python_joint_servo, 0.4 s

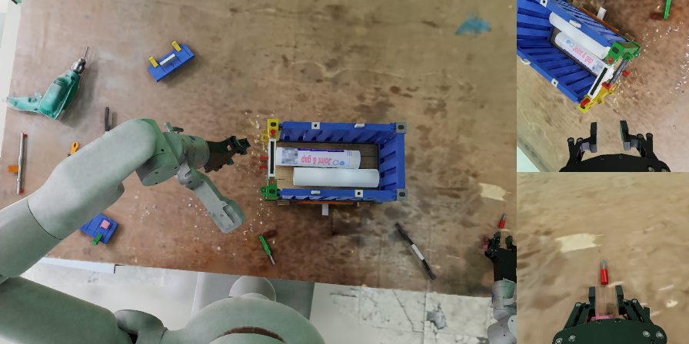R joints 70 108 -124 -94 92 -23 5, 319 -620 34, 85 -17 -50, -20 -98 0, 25. L joints -146 46 126 -105 -44 -5 -65, 385 101 334, 18 -41 -89, -61 67 -43, 29. Camera 265 32 1150, 12 2 -99, 16 -99 0
right.servo_j([1.225, 1.888, -2.166, -1.637, 1.598, -0.401, 0.092])
right.gripper.move(0.025)
left.servo_j([-2.550, 0.804, 2.197, -1.837, -0.775, -0.094, -1.128])
left.gripper.move(0.029)

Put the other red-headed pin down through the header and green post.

right.servo_j([1.231, 1.847, -2.181, -1.606, 1.617, -0.410, 0.087])
right.gripper.move(0.024)
left.gripper.move(0.030)
